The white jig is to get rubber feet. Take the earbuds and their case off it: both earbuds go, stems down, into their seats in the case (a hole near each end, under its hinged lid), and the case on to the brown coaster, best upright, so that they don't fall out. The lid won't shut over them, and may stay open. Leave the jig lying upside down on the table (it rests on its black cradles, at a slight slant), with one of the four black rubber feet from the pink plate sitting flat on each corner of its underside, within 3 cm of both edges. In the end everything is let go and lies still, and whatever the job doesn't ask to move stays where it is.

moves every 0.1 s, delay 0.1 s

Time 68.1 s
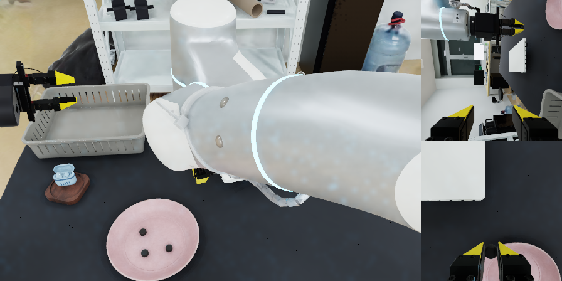C544 R495651374495600499534500406015e554531278 L427612405593518533483598495046e360543271

R529498522499501504500
R526498521499501504500
R520499515499501503500
R514504512
R510507509500500501500
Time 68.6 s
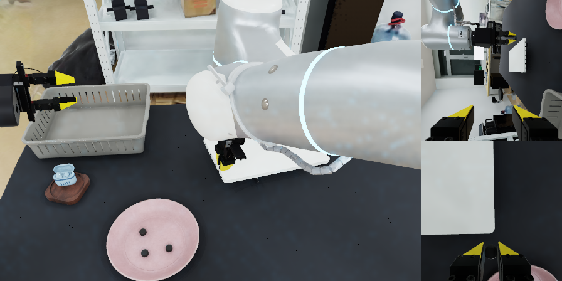C544 R507651382489599496533500406015e563532284 L427612405593518533483598495046e360543271

R508509507
R507508506499500501500
R505507504
R504505504
R503504503
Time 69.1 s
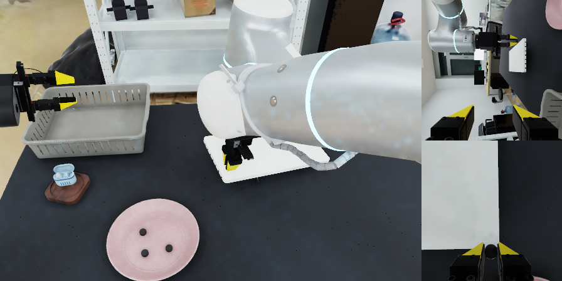C544 R510655385488599495534500406015e565533288 L427612405593518533483598495046e360543271

R503504504
R503504504
R503504503
R502502502
hold
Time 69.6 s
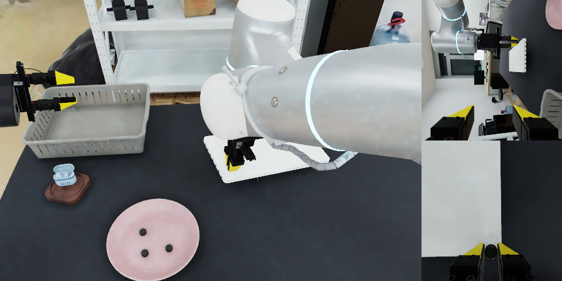C544 R512657386488599495534500406015e565534289 L427612405593518533483598495046e360543271

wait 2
R498506500500499501500
R496513500
R497514498
R497511497
R498505498500500500514
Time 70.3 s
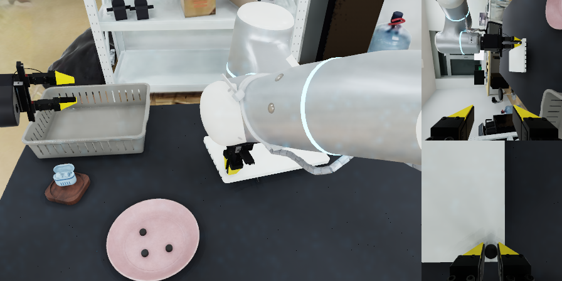C544 R511660387487599496534500406015e564536291 L427612405593518533483598495046e360543271

R499502498500500500513
R499501499500500500508
hold
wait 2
R496481494
R493463489
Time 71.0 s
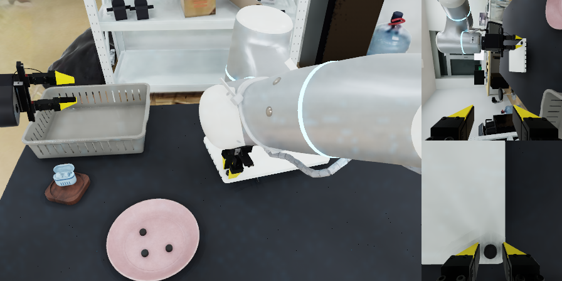C544 R511661386487599495534500406027e564536290 L427612405593518533483598495046e360543271

R484469483501499499500
R478487477502500498500
R481502473501500497500
R480507471500499497500
R479508472501499497500
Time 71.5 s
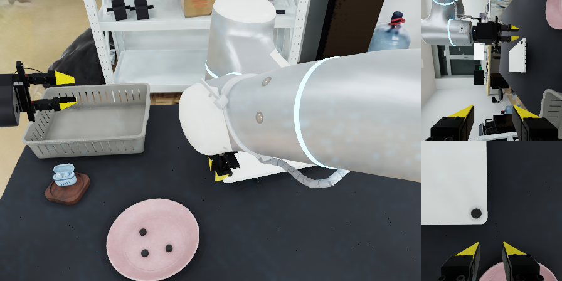C544 R502652376489599497534501406027e561530281 L427612405593518533483598495046e360543271

R478509471501499496500
R478510470501500496500
R477510471501500496500
R478509471501499496500
R478510471501499497500
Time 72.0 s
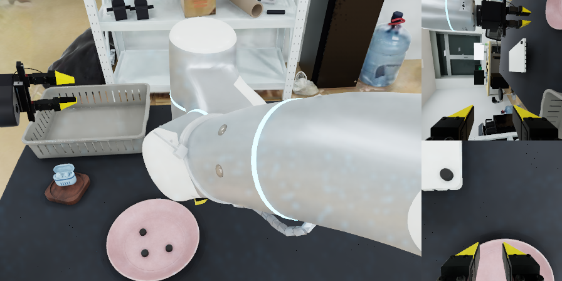C544 R490657362496600499533500406027e551530272 L427612405593518533483598495046e360543271

R478511471501500497500
R481511474500499497500
R487507483
R491508488
R492510489501501499500
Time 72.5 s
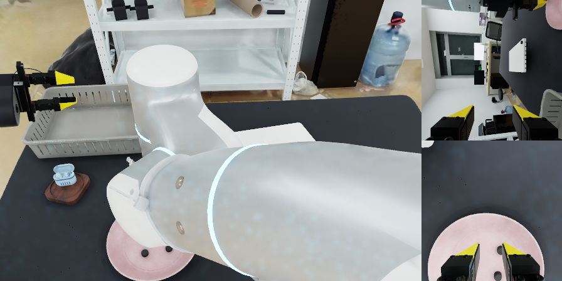C544 R482660352499600500534500406027e545531266 L427612405593518533483598495046e360543271

R493512488
R494510490
R495508493
R496506495
R497505495
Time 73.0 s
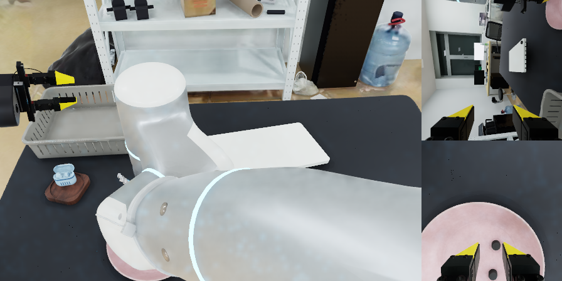C544 R479665348499600500533501406027e541533264 L427612405593518533483598495046e360543271

R497504495
R497504495
R497504496
R497504496
R499502498
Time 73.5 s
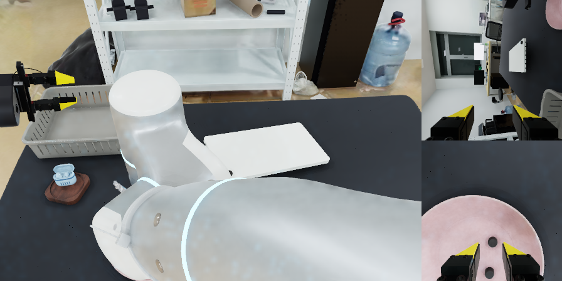C544 R477667346500600500533501406027e540533264 L427612405593518533483598495046e360543271

hold
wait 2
R500506500
R500512500
R501517499
R502517498
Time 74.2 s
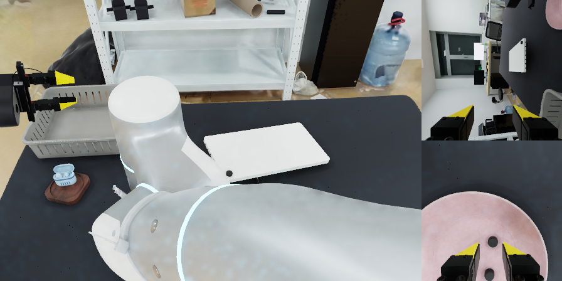C544 R477669346499600501533501406027e539534264 L427612405593518533483598495046e360543271

R502515499
R501513499
R501508499499500499483
R501503499499499499483
R499500501500499500491
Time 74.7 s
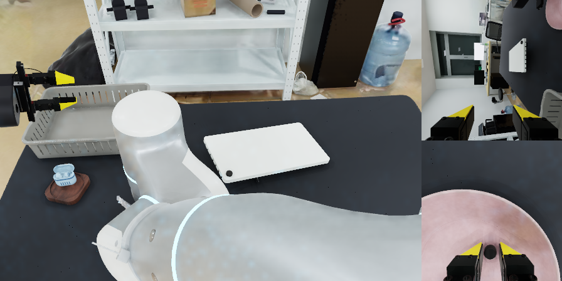C544 R477675345500600500533500406015e537537266 L427612405593518533483598495046e360543271

R499500501500500500495
R499499501500500500495
R499499501500500500495
R502482507500500500504
R504464513
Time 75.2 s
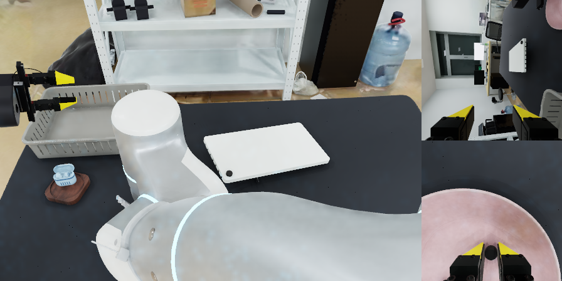C544 R478674345501600499533499406015e537537266 L427612405593518533483598495046e360543271

R504453527
R505453535
R509461539
R511466541501501503500
R511477540501501503500
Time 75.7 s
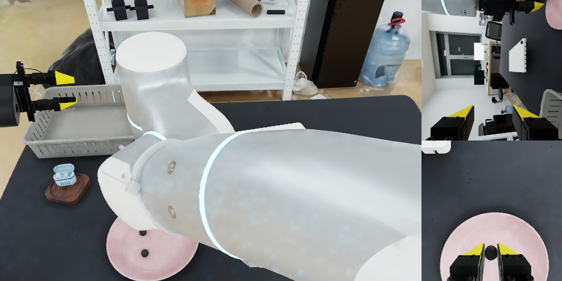C544 R481656358501600499534499406015e545532269 L427612405593518533483598495046e360543271

R511486539500501503500
R510493532
R511496533500500502500
R511497535500500503500
R511499534499501503500
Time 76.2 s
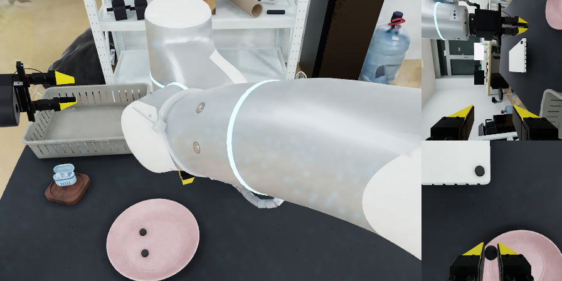C544 R486651374497600499534500406015e550535279 L427612405593518533483598495046e360543271

R512499535
R512499537499500502500
R510499535499500503500
R511499536500501503500
R511499536500500503500
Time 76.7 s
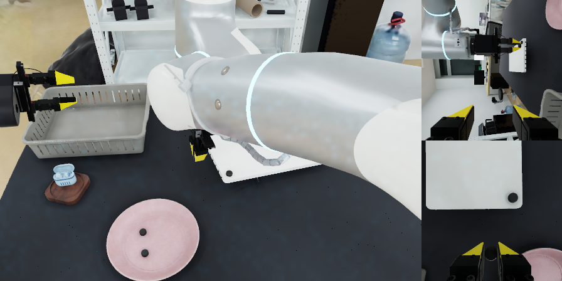C544 R493650392493600497534500406015e555542292 L427612405593518533483598495046e360543271

R510499534
R510499535499500503500
R509500533499500503500
R508499531
R505499522500500502500
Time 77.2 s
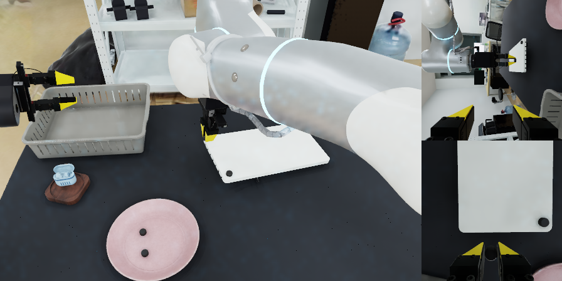C544 R498651406489599495535499406015e558550301 L427612405593518533483598495046e360543271

R501504515
R501509512
R501511509
R501509507
R501506506
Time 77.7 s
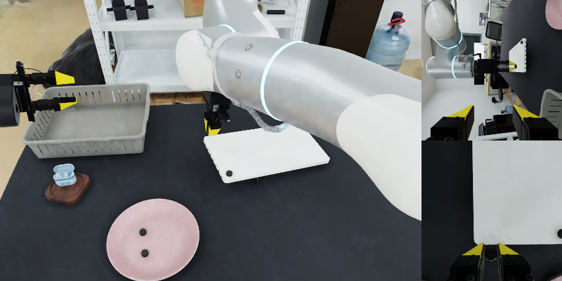C544 R500654413488599495535500406015e559557306 L427612405593518533483598495046e360543271

R501505505
R501505504
R501505504
R501505504
R501504504
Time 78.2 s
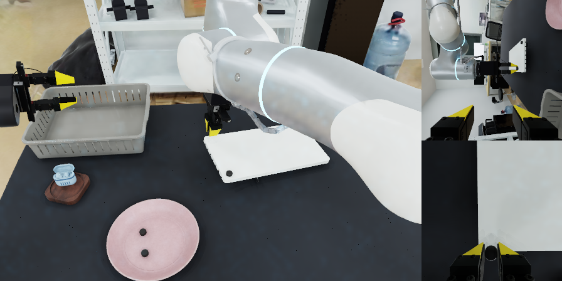C544 R500656416488599495535500406015e558560308 L427612405593518533483598495046e360543271

R500503502
hold
hold
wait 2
R500506500
R500512499
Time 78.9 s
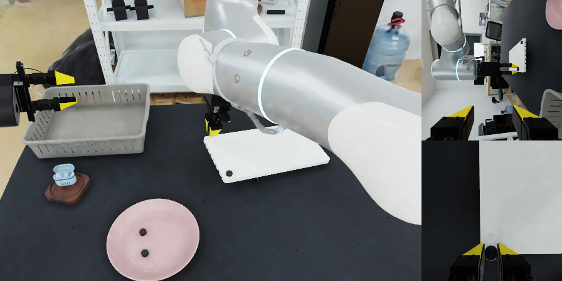C544 R500657416488599496535500406015e558561309 L427612405593518533483598495046e360543271

R500514498
R500512497
R500507499500500501514
R500503499500500501514
R501501498499500500508
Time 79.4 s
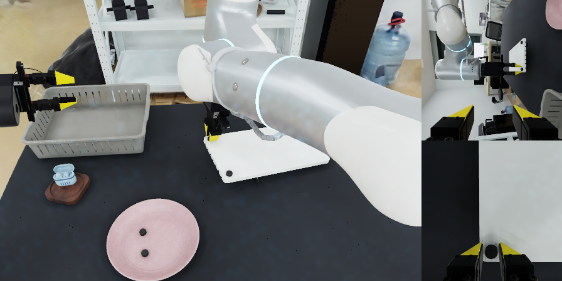C544 R500661416487599496535501406027e558562309 L427612405593518533483598495046e360543271

R500500499
hold
hold
R497483495
R495465489
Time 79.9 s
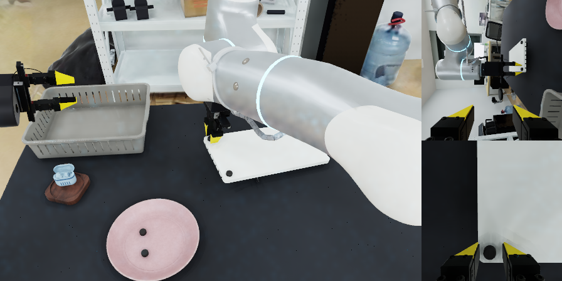C544 R500661415488599495535500406027e558561309 L427612405593518533483598495046e360543271

R486468481
R480482473502500499500
R483498470
R485505468499500497500
R485505470
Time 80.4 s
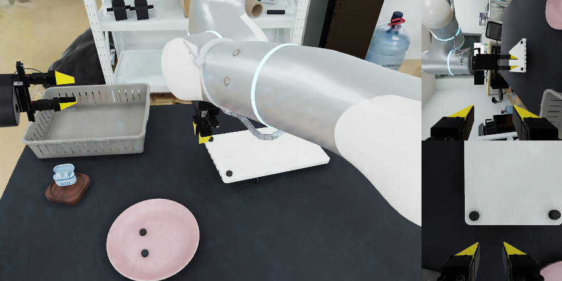C544 R493652405489599496535501406027e556552301 L427612405593518533483598495046e360543271

R483505469501500498500
R483505468501500497500
R482506466500500497500
R483506469500500497500
R483507469500499497500
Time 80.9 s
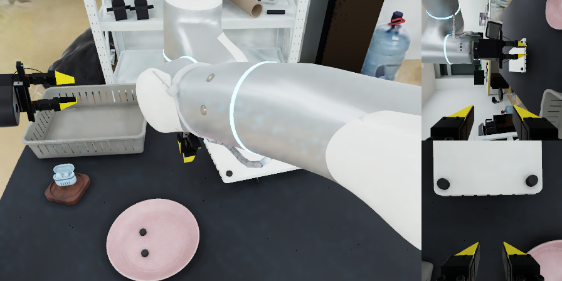C544 R484654391492600498533501406027e551546292 L427612405593518533483598495046e360543271

R481508467500499497500
R482507468
R481507468501500498500
R482507468501501497500
R483507468500499497500
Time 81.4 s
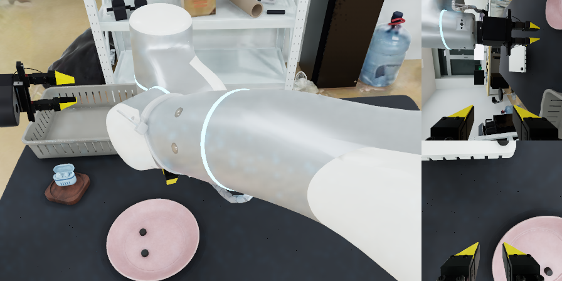C544 R474657375496600499533501405027e544543283 L427612405593518533483598495046e360543271

R482508469500499497500
R482509470
R483509472501500498500
R490506481
R493508486
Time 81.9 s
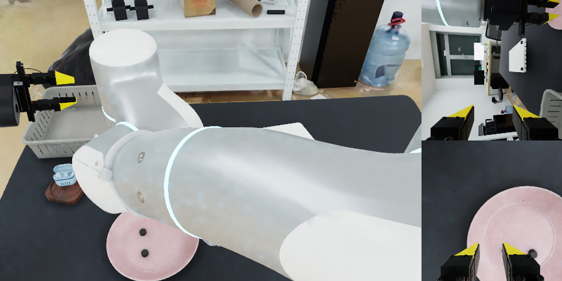C544 R466660363499600500533500406027e538542276 L427612405593518533483598495046e360543271

R494510489
R495511488
R495509489
R496507491
R497506493
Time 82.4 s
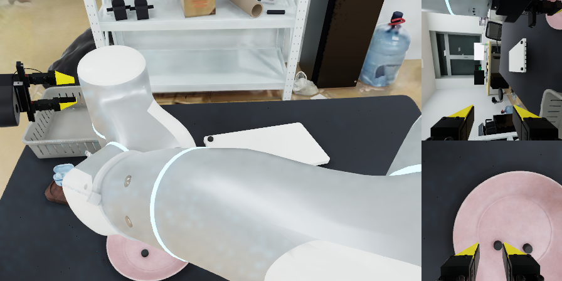C544 R463664359499600500533501406027e536542274 L427612405593518533483598495046e360543271

R497505494
R497504495
R497504495
R498505495
R498504495
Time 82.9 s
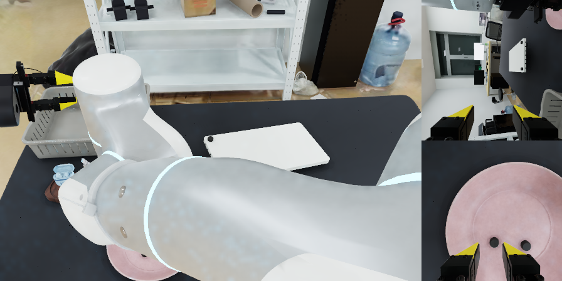C544 R462666356499600500533501406027e535543273 L427612405593518533483598495046e360543271

R499502497
R500501498
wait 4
R500506500
R500512500
R501517499
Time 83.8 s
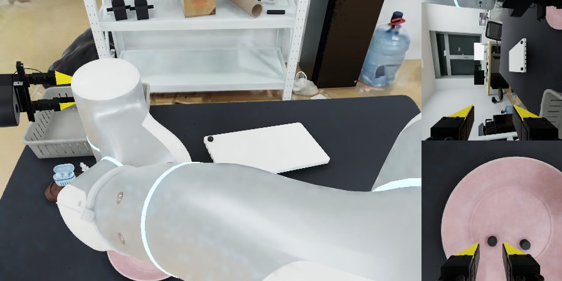C544 R461668356499600501533501406027e534544272 L427612405593518533483598495046e360543271

R501518499
R501516499
R501513499
R501507499500500499482
R501504499500500499482
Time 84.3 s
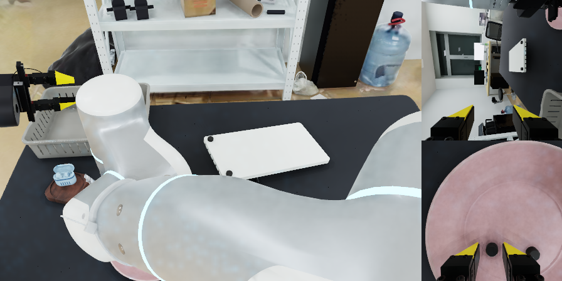C544 R461674355499600500533501406023e532547274 L427612405593518533483598495046e360543271

R500501500500499500492
hold
R500501500500500500495
R501501500500500500495
R507481504500500500505
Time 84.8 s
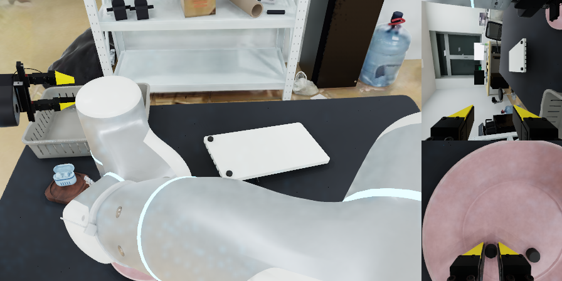C544 R461675355500600500533501406015e532546273 L427612405593518533483598495046e360543271

R514462507
R522450515
R528450519
R536461520
R539469521
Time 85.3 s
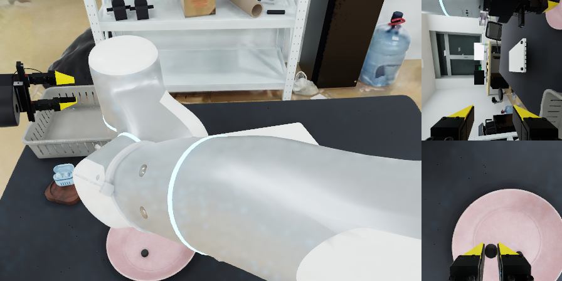C544 R471658360500600500534500406015e541538273 L427612405593518533483598495046e360543271

R539483519
R538493519499501501500
R535499516
R535501517499501502500
R534502517
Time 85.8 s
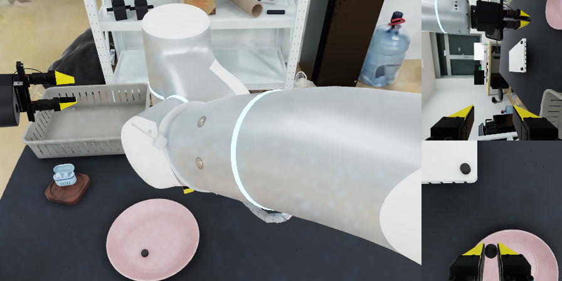C544 R490652369498600499534500406015e552532276 L427612405593518533483598495046e360543271

R536503517
R536503517500501501500
R536502518
R537503517499501501500
R536503517499500502500
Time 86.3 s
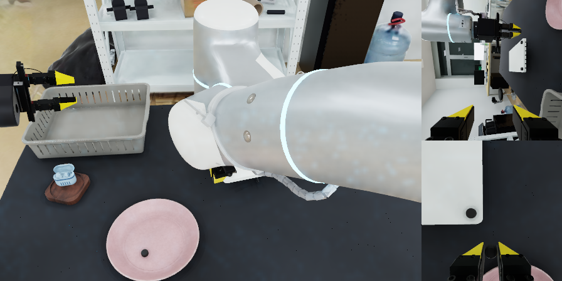C544 R506653377496600499534500406015e560530280 L427612405593518533483598495046e360543271

R536503518
R536503518
R535503517500501501500
R535502517499501502500
R536502517
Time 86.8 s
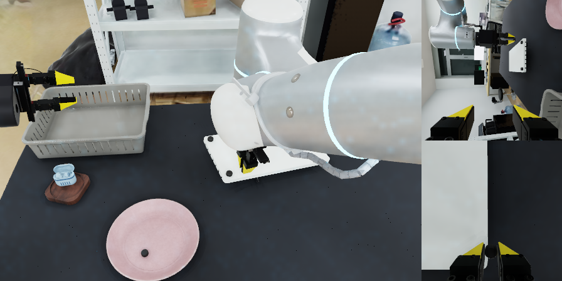C544 R521655384494600498535500406015e568530285 L427612405593518533483598495046e360543271

R537502519
R535502519500501502500
R535502518
R536501519
R535501519500500502500
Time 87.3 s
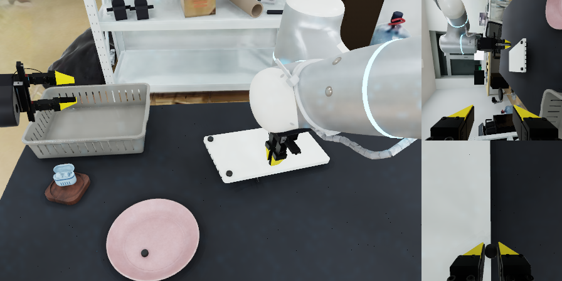C544 R538657392492600497535500406015e577532291 L427612405593518533483598495046e360543271

R534501519
R536501519
R536501519500501501500
R535501518499501502500
R536502519
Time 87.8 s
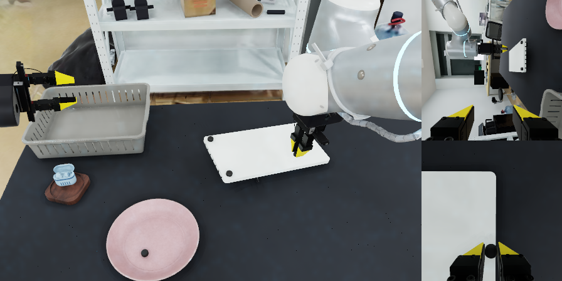C544 R556659400489599495536500407015e587535296 L427612405593518533483598495046e360543271

R534501520
R530501517500501501500
R522500512
R516505510
R512508507
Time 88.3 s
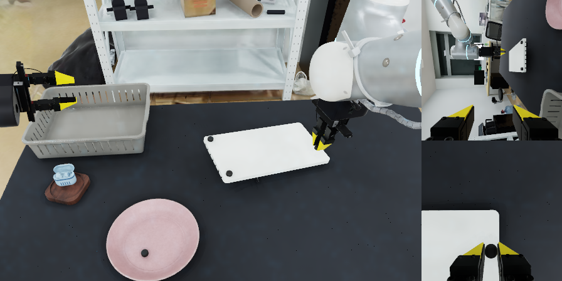C544 R568660406488599495535500406015e593538300 L427612405593518533483598495046e360543271

R510510506
R508508505
R506506505
R505504504501500501500
R504504504
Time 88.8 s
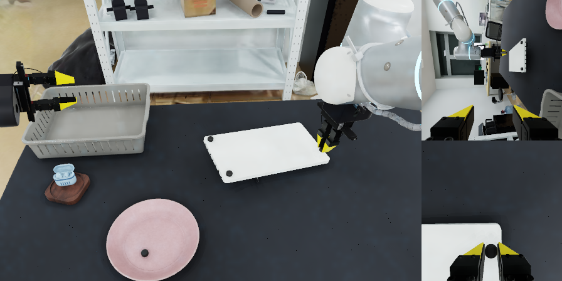C544 R572664409488599496535500406015e594540303 L427612405593518533483598495046e360543271

R504504502
R504504502
R503504503
R502503502
hold
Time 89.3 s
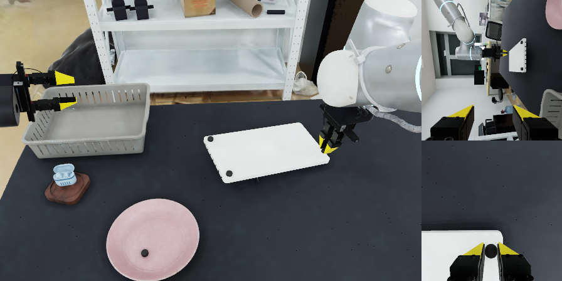C544 R574666409487599496534500406015e595542304 L427612405593518533483598495046e360543271

hold
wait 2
R499505500
R499510499
R499512497
R499511496
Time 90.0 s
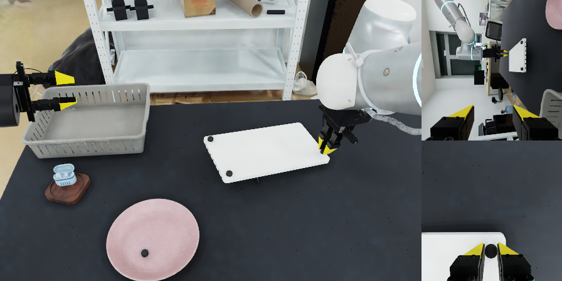C544 R574668410487599496534501406015e595542305 L427612405593518533483598495046e360543271

R499506498499499500514
R500503499499499500514
R500501500500500500508
hold
hold
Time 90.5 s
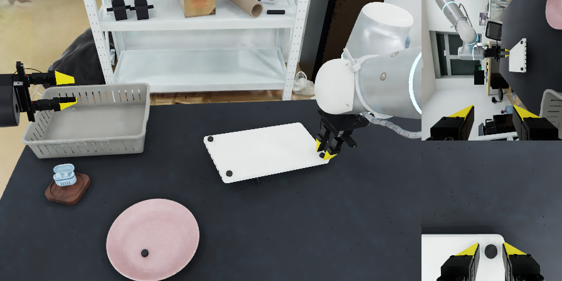C544 R573671409487599496535501406027e594543305 L427612405593518533483598495046e360543271

hold
R495481496
R490462493
R478453490
R470456486
R468473480
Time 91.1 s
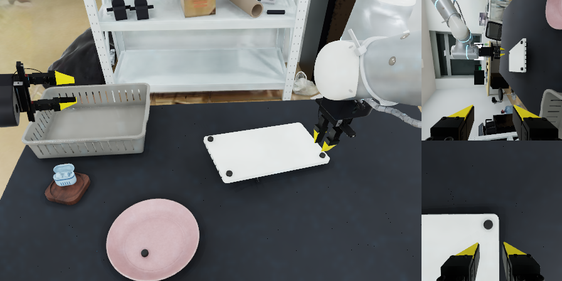C544 R567658405487599495534500406027e594537299 L427612405593518533483598495046e360543271

R469484480
R474492482500500499500
R472497482
R469501481501499498500
R468504478
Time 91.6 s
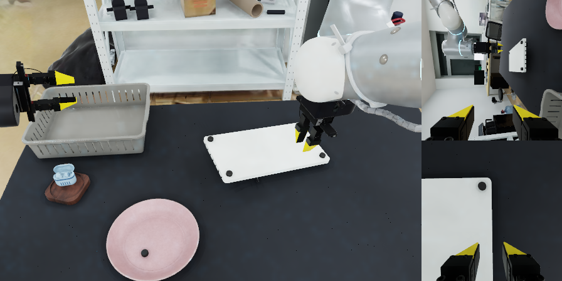C544 R553651397488599497534501406027e589530292 L427612405593518533483598495046e360543271

R467505477
R468505478500500498500
R469504479
R467504479
R467504479500499499500
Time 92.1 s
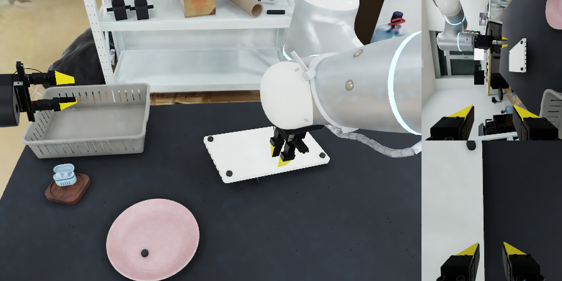C544 R536653386490599497534501406027e579528286 L427612405593518533483598495046e360543271

R468504479500499498500
R468504479
R467504480501500499500
R468504480501500498500
R468504478
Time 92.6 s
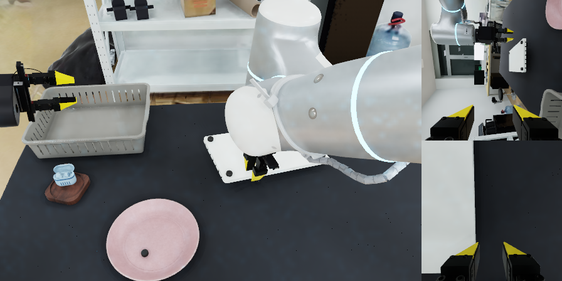C544 R522655378492600498533500406027e571527282 L427612405593518533483598495046e360543271

R467504479
R468504480500499499500
R468504480501499498500
R467503480
R467503480501499499500
